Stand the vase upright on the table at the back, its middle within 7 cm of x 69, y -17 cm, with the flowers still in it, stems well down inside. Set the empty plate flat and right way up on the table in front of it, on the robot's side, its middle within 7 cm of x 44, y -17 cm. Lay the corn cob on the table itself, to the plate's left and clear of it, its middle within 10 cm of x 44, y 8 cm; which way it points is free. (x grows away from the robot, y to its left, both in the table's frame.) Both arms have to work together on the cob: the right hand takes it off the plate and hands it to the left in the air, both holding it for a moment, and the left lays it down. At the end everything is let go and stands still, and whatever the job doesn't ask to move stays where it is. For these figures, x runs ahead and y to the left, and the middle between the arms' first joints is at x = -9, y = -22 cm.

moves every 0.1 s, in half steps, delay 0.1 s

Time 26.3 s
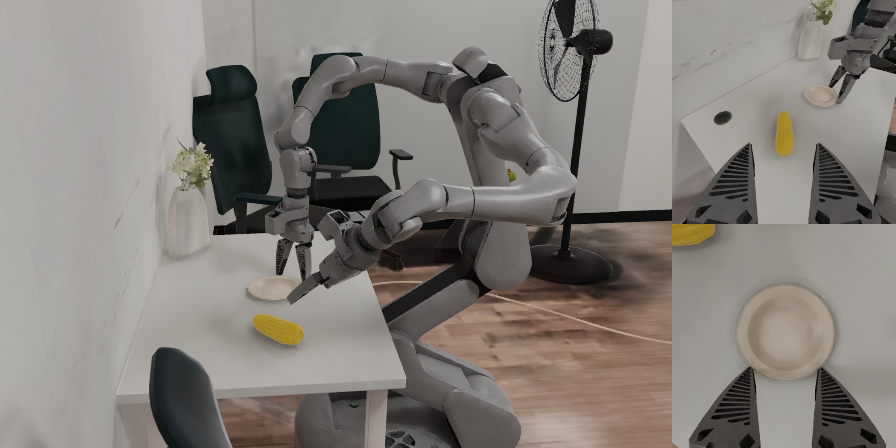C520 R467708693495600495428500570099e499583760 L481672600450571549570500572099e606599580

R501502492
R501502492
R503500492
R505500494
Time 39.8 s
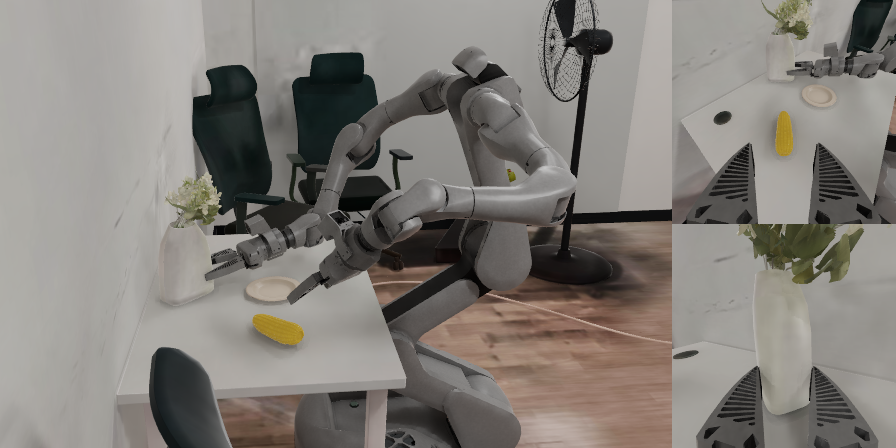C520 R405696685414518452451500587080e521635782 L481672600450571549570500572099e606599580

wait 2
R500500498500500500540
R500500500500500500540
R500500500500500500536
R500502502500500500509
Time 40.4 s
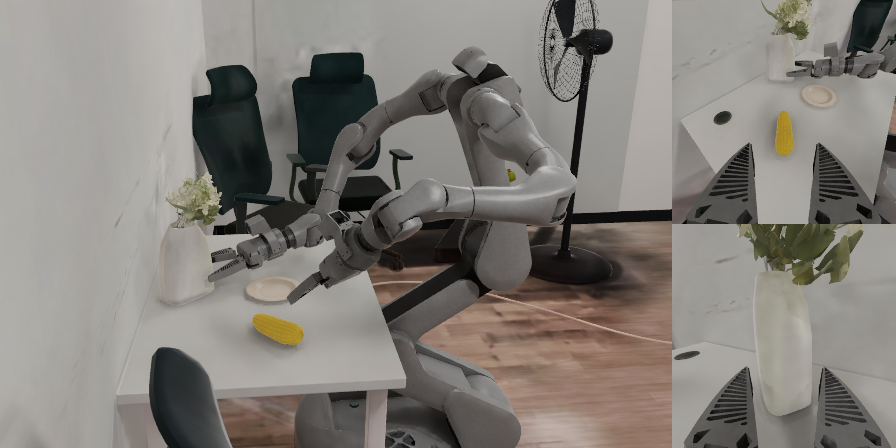C520 R405696684414517451451500587114e521635782 L481672600450571549570500572099e606599580

hold
hold
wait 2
R506500505
R513500507
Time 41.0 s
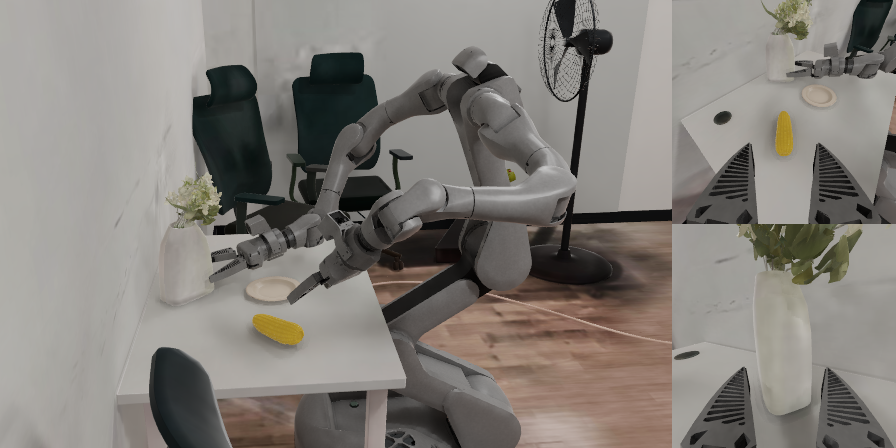C520 R406696684414517451450500587119e522635782 L481672600450571549570500572099e606599580

R534500524
R554500538
R537498532
R535494534
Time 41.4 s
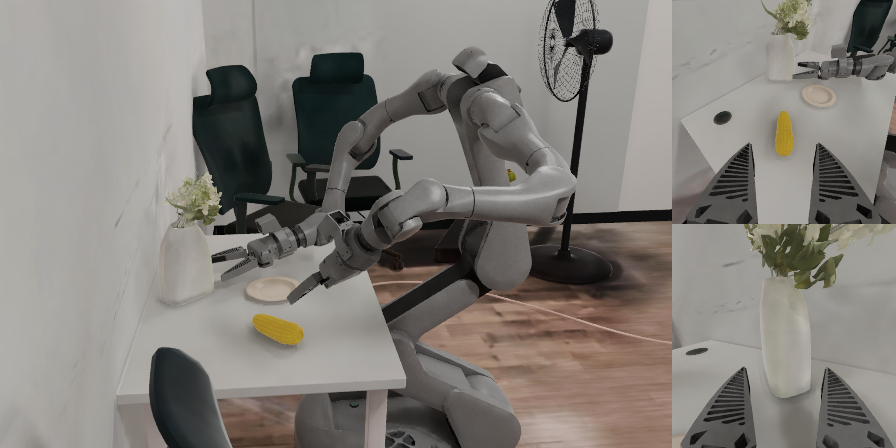C520 R413696687415517451450500587119e523633788 L481672600450571549570500572099e606599580

R550492537
R550494539
R548486539e525492549
R548482537e531492551
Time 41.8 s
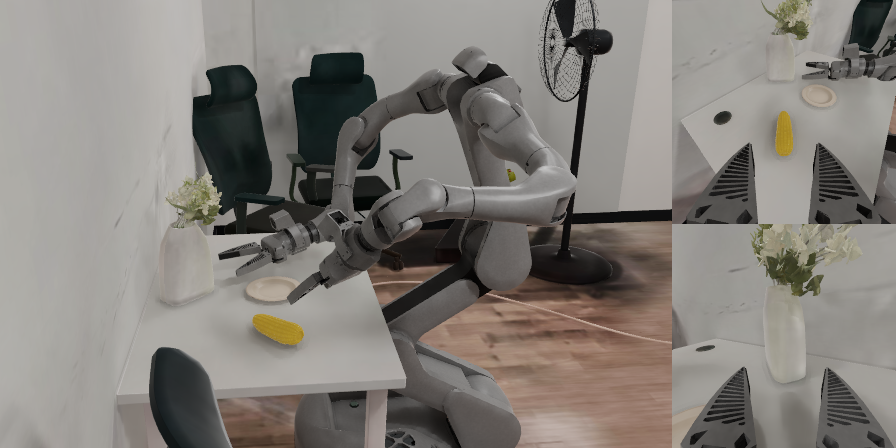C520 R422695692415517451450500587119e524631795 L481672600450571549570500572099e606599580

R546496541
R529502529
R533488528
R545468533
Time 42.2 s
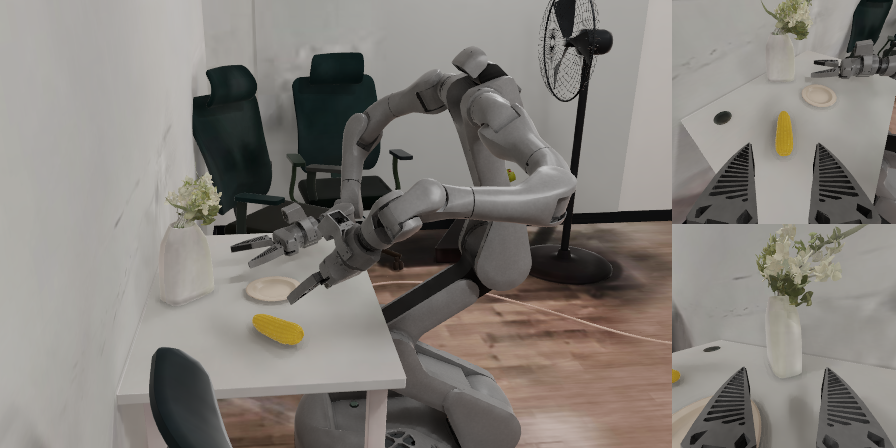C520 R431691698415517451450501587119e529629803 L481672600450571549570500572099e606599580

R531470527e528484541
R512480519e525496527
R509502513
R505506507
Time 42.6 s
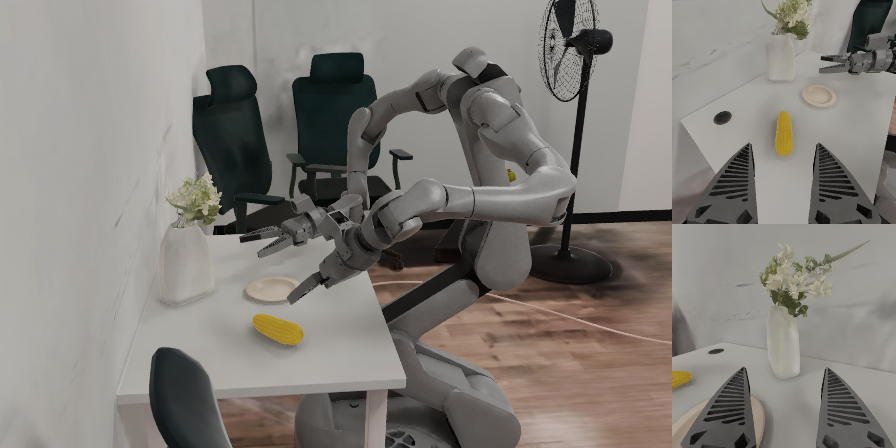C520 R437686702414517451451500587119e533626809 L481672600450571549570500572099e606599580

hold
hold
hold
hold
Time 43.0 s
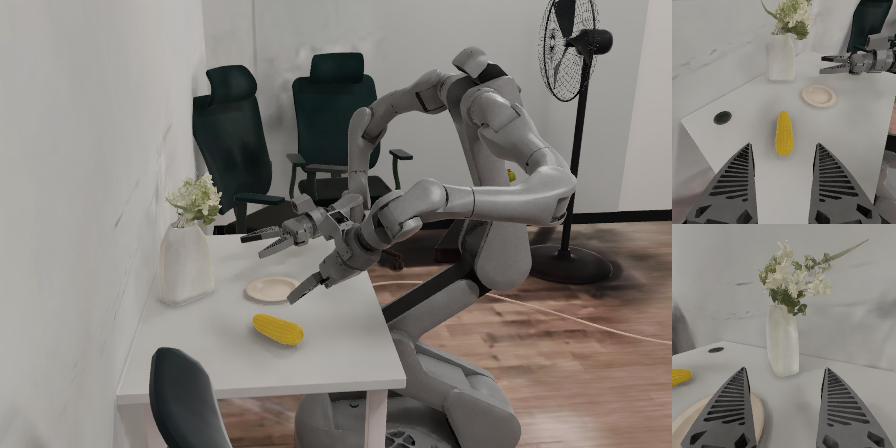C520 R437686702414517451451500587119e533626810 L481672600450571549570500572099e606599580

hold
hold
hold
hold
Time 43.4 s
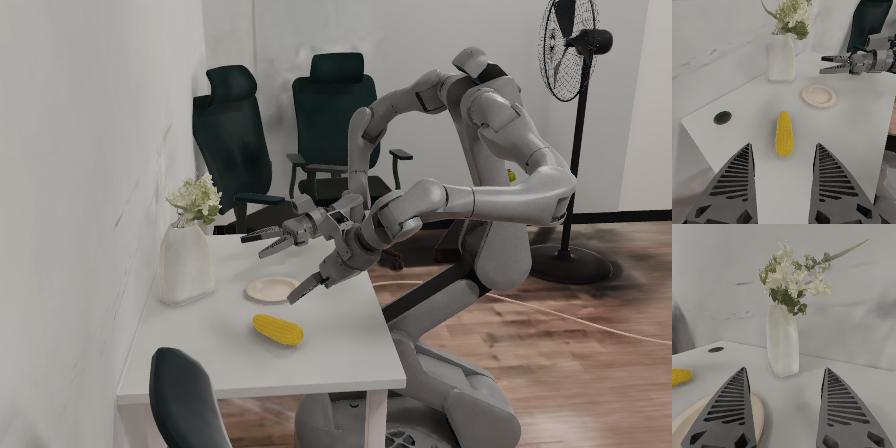C520 R437686702414517451451500587119e533626810 L481672600450571549570500572099e606599580

hold
hold
hold
hold
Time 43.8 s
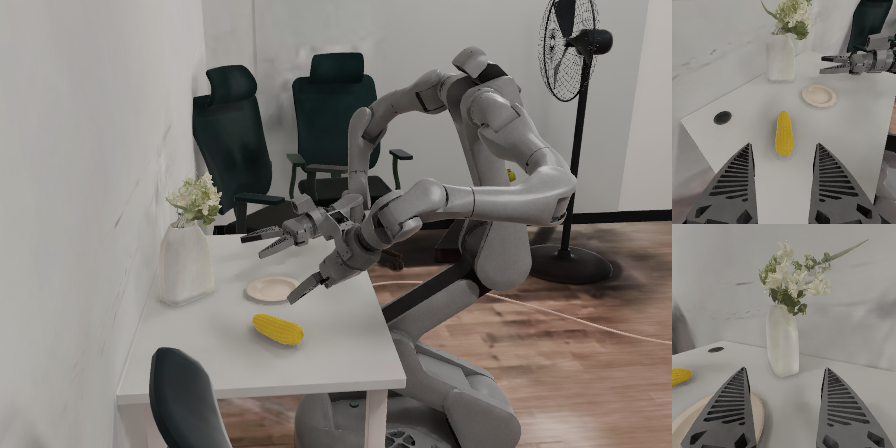C520 R437686702414517451451500587119e533626810 L481672600450571549570500572099e606599580

done
